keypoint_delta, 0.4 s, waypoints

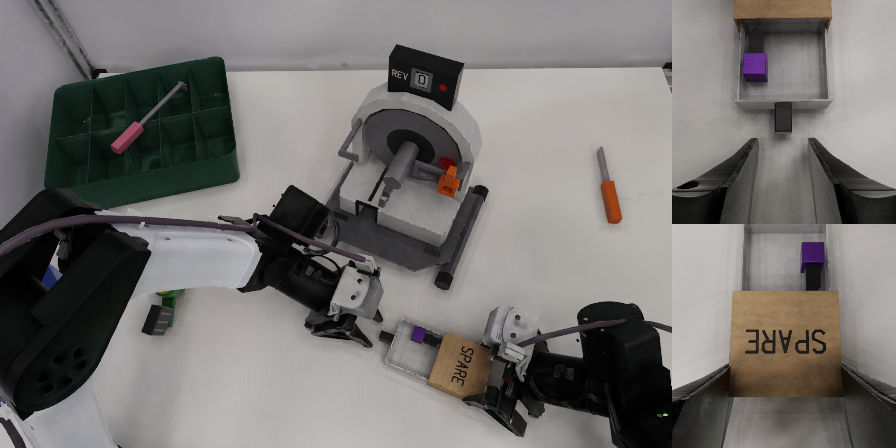R 152 681 160, -77 54 34, 40 0 92, 72. L 13 678 222, 81 47 -36, -41 1 -91, 34. Camera 703, -5 86 50, 100 5 0

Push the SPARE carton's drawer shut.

R500500500504500510495500489 L512506497501489492506489499
